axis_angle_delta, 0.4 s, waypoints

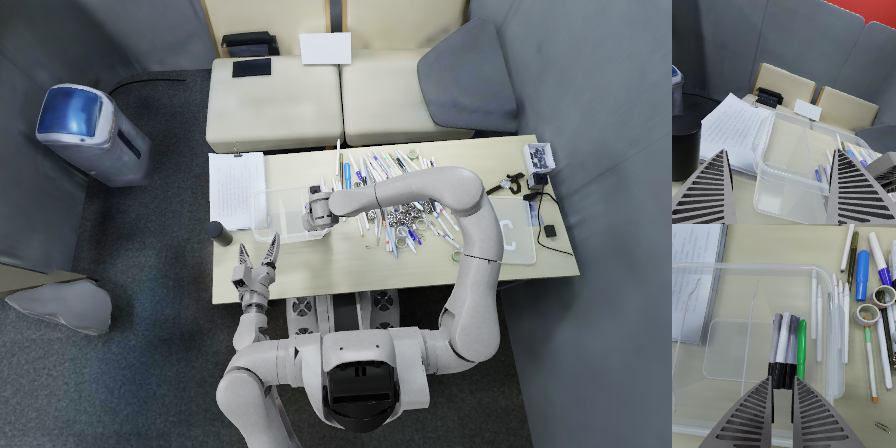R 431 90 136, 23 11 -97, 15 -99 -8, 23. L 354 272 207, 93 3 -37, 15 -94 31, 119. Camera 33 34 1272, 32 -1 -95, -6 -100 -1

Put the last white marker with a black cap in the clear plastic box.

right position: -0.9 -0.5 5.7; rotation: 0.15 -0.99 0.02 6.1; gripper: 2.3
left gripper: 11.9
